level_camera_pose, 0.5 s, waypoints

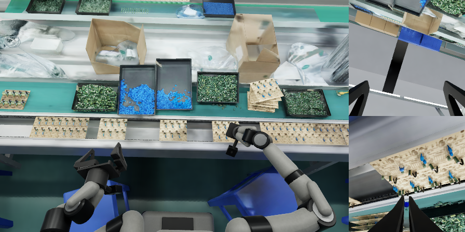R 311 1014 449, 10 89 44, -93 -8 36, 6. L -203 683 240, -1 37 93, -95 30 -13, 89. Camera 1064, 1 88 47, 100 -2 0
R578753362510589544407492536006 L449671310499537593405530487089

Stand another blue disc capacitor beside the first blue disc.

R579757357515587546402506520001
